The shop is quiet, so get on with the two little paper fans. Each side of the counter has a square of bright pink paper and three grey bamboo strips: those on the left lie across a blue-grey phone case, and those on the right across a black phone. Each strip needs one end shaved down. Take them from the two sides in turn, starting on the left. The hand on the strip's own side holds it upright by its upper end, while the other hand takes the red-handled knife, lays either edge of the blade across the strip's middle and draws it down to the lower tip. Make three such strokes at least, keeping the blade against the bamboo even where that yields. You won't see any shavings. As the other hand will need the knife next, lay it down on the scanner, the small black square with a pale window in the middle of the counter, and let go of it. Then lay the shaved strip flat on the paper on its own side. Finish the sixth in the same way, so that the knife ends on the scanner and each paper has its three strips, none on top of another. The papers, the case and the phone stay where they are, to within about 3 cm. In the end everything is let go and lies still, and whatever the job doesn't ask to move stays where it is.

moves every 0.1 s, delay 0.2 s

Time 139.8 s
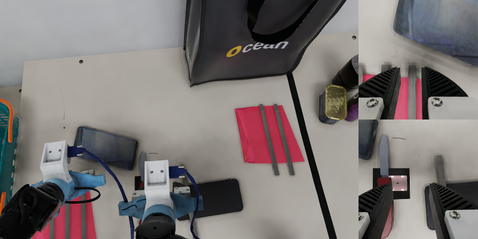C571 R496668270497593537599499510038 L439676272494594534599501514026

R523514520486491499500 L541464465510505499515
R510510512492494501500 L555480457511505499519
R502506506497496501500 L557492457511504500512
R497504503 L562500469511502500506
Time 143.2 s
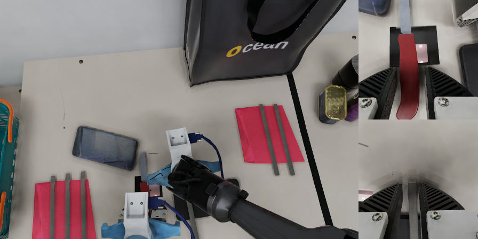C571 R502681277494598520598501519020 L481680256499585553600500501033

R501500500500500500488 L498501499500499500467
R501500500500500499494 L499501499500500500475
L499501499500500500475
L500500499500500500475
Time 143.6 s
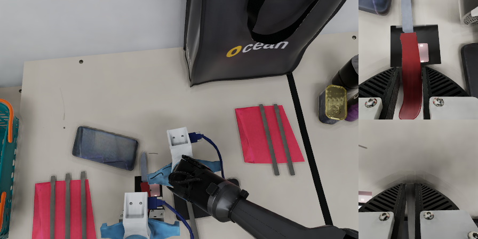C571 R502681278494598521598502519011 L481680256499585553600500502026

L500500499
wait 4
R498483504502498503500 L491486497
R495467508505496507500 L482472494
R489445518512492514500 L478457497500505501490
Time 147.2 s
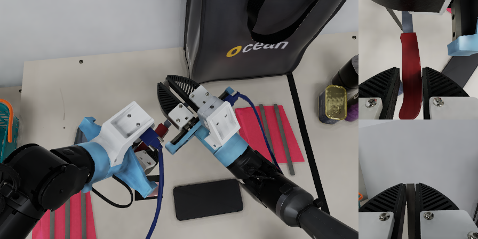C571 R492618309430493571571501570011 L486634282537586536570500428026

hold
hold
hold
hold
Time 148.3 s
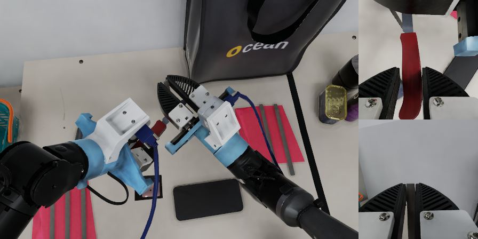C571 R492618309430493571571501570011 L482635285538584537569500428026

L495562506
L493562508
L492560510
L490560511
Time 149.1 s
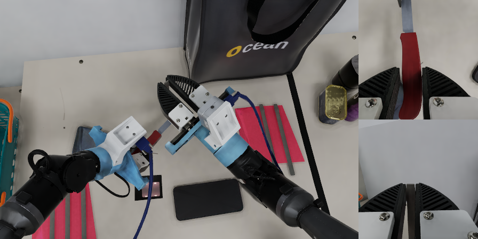C571 R492618309430493571571501570011 L479669288539585536568500427026

L509442489
L501417495
L497409498
L492430501498499502490
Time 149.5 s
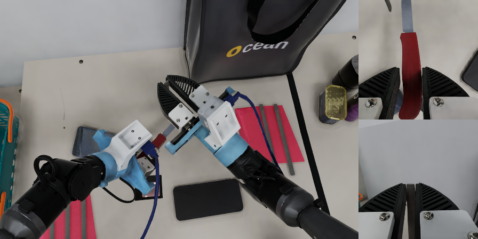C571 R492618309430493571571501570011 L483650286540584537569500427026

L487453504497499503490
L484497506496499503490
L482531508496499503490
L483554510497499503490
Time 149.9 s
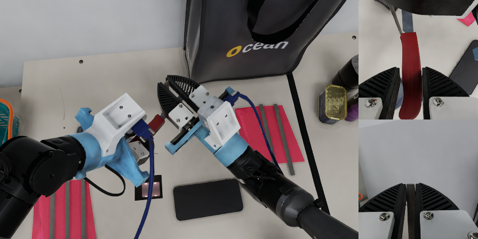C571 R492618309430493571571501570011 L481635288539584538569500427026

L486562512497500502490
L485561515
L484559517
L483558518
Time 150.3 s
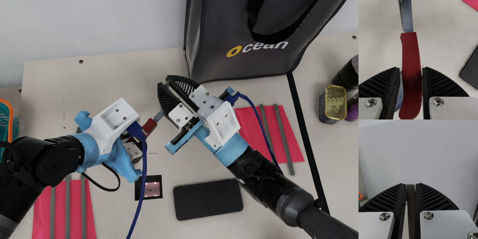C571 R492618309430493571571501570011 L477651290538585535568499427026

L482558519
L481544519
L481530519
L483510516
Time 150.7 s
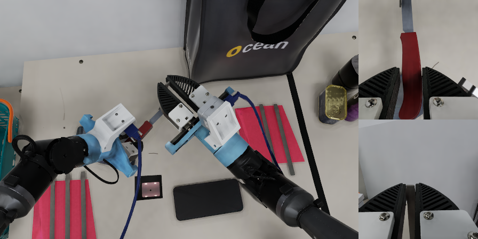C571 R492618309430493571571501570011 L472668295539585535568499427026

L486497514
L497464503
L507438490
L513421480
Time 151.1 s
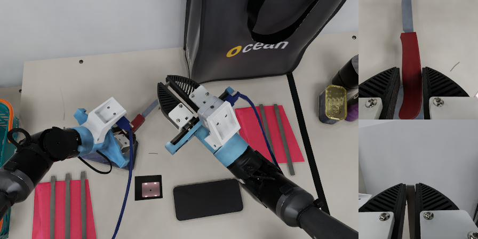C571 R492618309430493571571501570011 L468664300539585537569499428026

L516414476
L517434474
L516456473497499501490
L508500481496499502490
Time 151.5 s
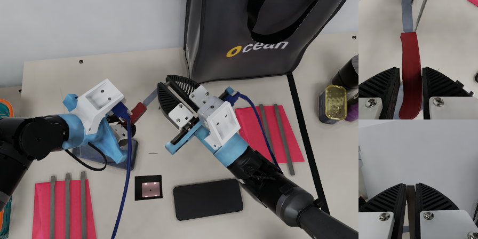C571 R492618309430493571571501570011 L474638296540584537568500427026

L501533490497499502490
L499553495497500502490
L499560497
L502559498
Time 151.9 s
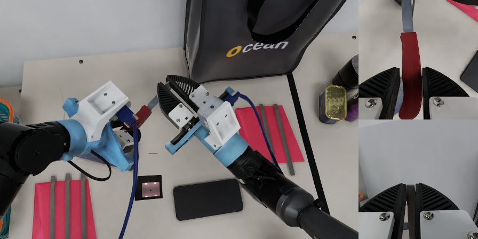C571 R492618309430493571571501570011 L475644292538585537570500428026

L503561498
L504562496
L505563495
L496542505
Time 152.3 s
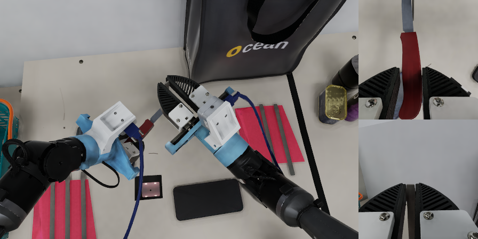C571 R492618309430493571571501570011 L476663291538585536569499428026

L486522514
L489476511
L495441505
L502418496
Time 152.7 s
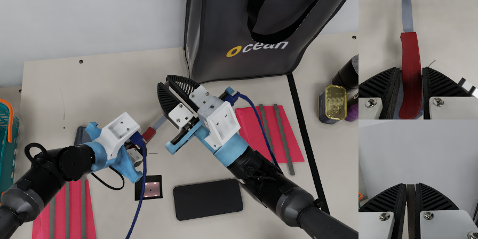C571 R492618309430493571571501570011 L474666294539585536569499427026

L504411490
L507431483497499502490
L510453479497499502490
L508498482496499502490
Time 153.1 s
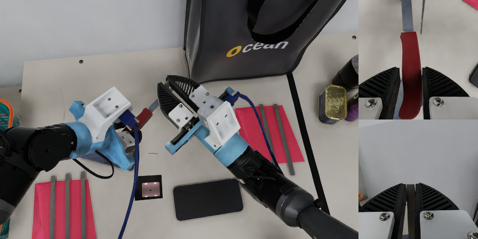C571 R492618309430493571571501570011 L477637293540584538569500427026

L505531487497499502490
L505551489497500502490
L506558489498501502490
L508557490
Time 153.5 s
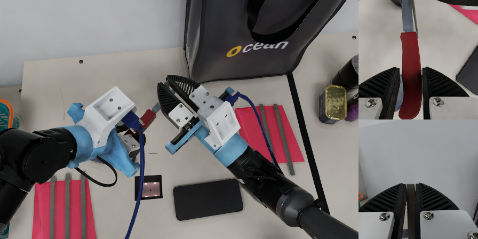C571 R492618309430493571571501570011 L479642289538585537570499429026

L510557491
L511559490
L512560489
L508542492
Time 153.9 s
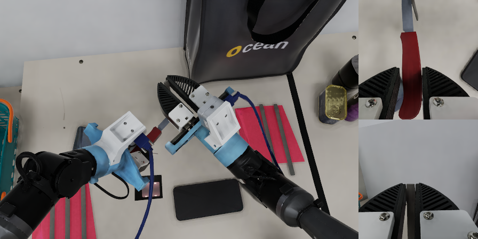C571 R492618309430493571571501570011 L481660285538585537569500428026

L504523495
L501509499
L500505500
L500506498
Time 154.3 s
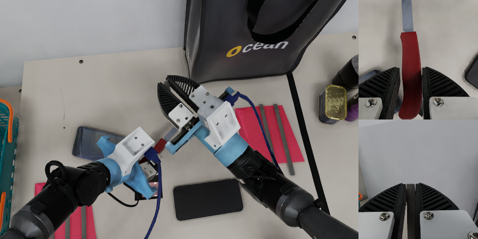C571 R492618309430493571571501570011 L483669284538585537569500428026

L500506498
L500505498
L500504498
L500503499
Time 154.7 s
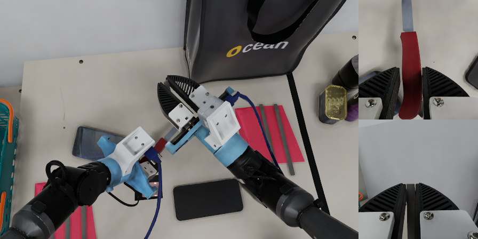C571 R492618309430493571571501570011 L483670284538585536569500428026

L500502499
hold
hold
hold
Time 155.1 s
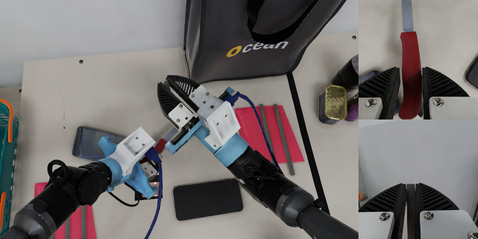C571 R493618309430493571571501570011 L483671283538585536569499428026

R506500503497503497500 L498504489500497500490
R513500505494506494500 L496509479500494500490
R521504505488509490500 L496507478500489500490
R528509506484511488500 L497500483501486500490
R535515505480513486500 L499494490502484499490
R539519504478514485500 L499492492503483498490
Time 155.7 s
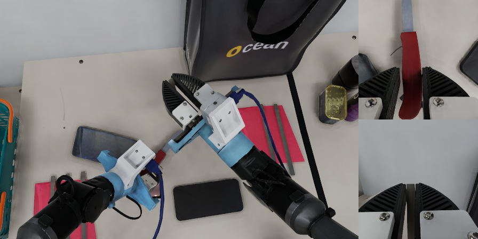C571 R498618310436508576577500564011 L482675275532587537577499437026

R542524503476515486500 L499493492502483498490
R543527502475514486500 L499494491502483498490
R543531502474514486500 L499494488502480499490
R543533501474514487500 L497495485501477499490
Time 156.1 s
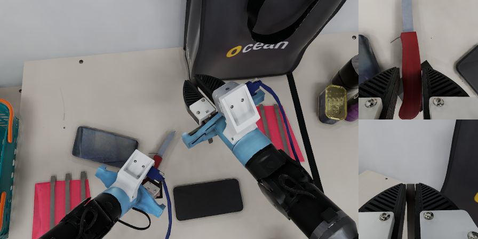C571 R511623312451535580586502551011 L483674271524586544588500452026

R543537502475514488500 L495496480501471500490
R543541504475514488500 L494497477501466500490
R541547507474513488500 L494501479502466500490
R539552507473512489500 L495504483502468500490
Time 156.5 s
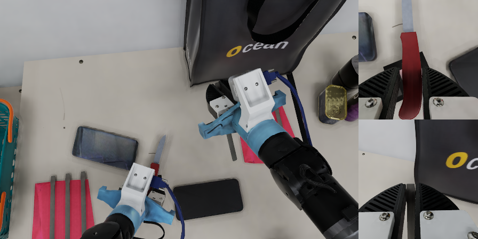C571 R524633314469560574593502537011 L483674263510586550598500481026

R536554507474511491500 L496509492502478500490
R534554506475510492500 L496512498502487500490
R531555506476509494500 L496510503503494501490
R529555505477508495500 L496508504503497501490
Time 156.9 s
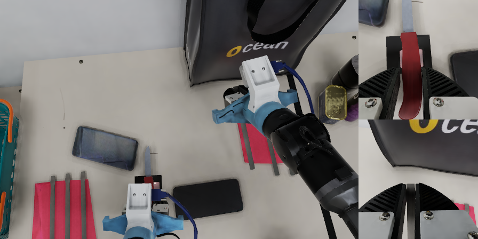C571 R534646317483578561597501526011 L483677258499586551600499503026

R526554503478507496500 L497505503
R524552501479506496500 L498502503
R520547499482505497500 L498499503501500501527
R517542497485504498500 L498499503501500501527
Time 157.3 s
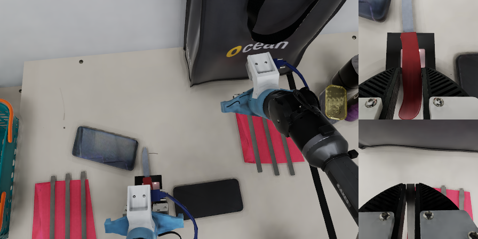C571 R542663321492590543598501517011 L483679259498586552600499505026

R512534495489503499500 L498486503501500501521
R509528495491502499500 L498473503501500501505
R506522495493501499500 L491461500501502501500
R505518495495501500500 L484455497501503501500
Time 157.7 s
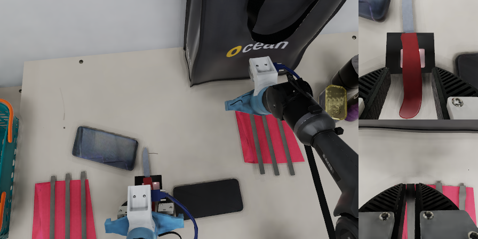C571 R547674321495594533599501513011 L483677259498586552600499505051

R503514495496501500500 L473468493500504502500
R503512496497501500500 L466482490500503502500
R502510495 L473494492
R502509495 L482499496
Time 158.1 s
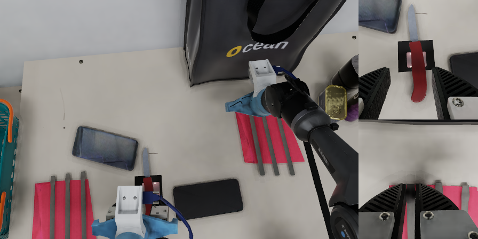C571 R547677321495595531599501513011 L477666256502585552600499498051

R502508494497501500500 L491498500
R502508494497501500500 L494498501
R502508494497501500500 L494498501
R502507494497500500500 L495499501
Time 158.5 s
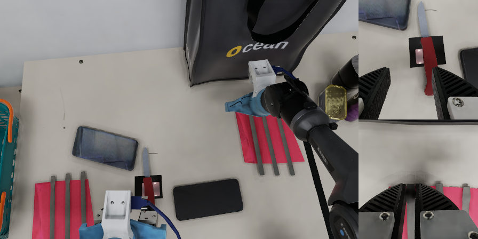C571 R547678321495595531599501513011 L475666255501585552600500498051

R502506495 L496499500
R502504496 L498500500
R501502497
R501501498
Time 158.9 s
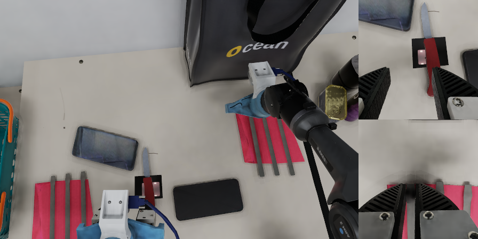C571 R548679320495595530599501513011 L473665255500585552600500499051

hold
hold
R500500499499500500516 L492488497499504500500
R500500499499500500516 L485476493498508501500
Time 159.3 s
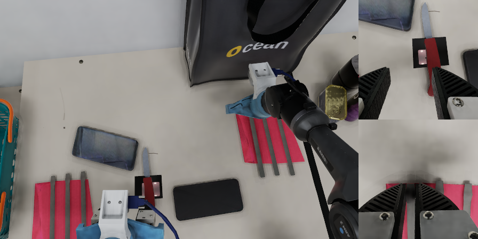C571 R548679320495595529599501513013 L473665255500585552600500499051

R501487490501500500510 L477465490497514502517
R502472482504500500500 L474461488497517502517
R503456470508499501507 L477463489498516502521
R503445464511499501507 L482466491498514501513
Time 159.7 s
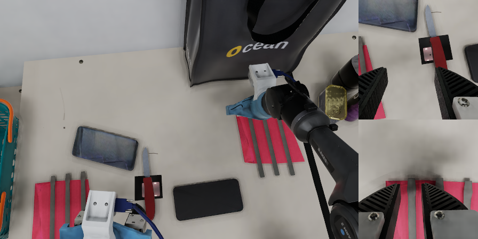C571 R548675316495595530599501513027 L465655252505587549599502485069

R503445459512498501539 L491478495499509500507
R503447457512498501536 L499487498500505499500
R503456460510498500534 L503494500
R503463465507498500517 L504495502
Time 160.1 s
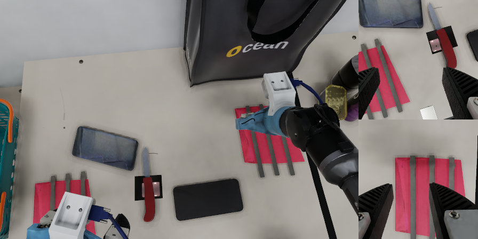C571 R550659304492591541599502514063 L460649250508588546597503476079

R502478479504499500507 L504495502
R501489490 L504495502
R499496497 L504496502
R499497499 L503497501
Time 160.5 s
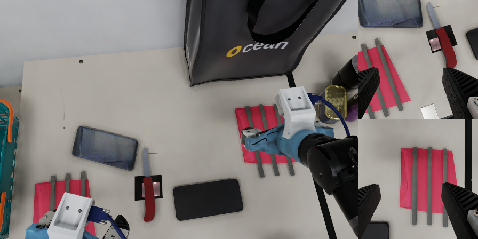C571 R551650296491588546599502515079 L461648250509588546597503476079

R499497499 L502498501
R500497499 L502499501
R500498500
hold
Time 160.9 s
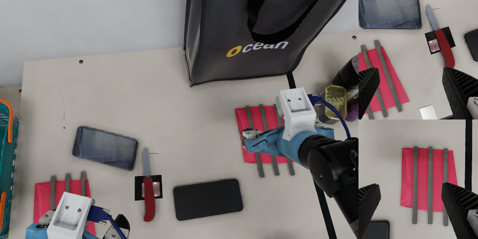C571 R550650296491588546599502516079 L461648250509588546597502476079

hold
hold
hold
hold
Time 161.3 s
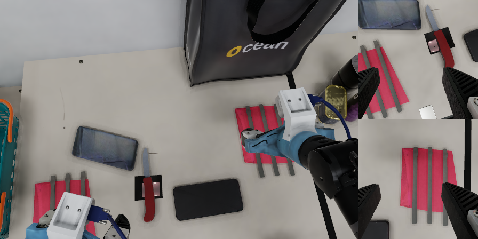C571 R550650296491588547599502516079 L461648250510588547597502476079

hold
hold
hold
hold
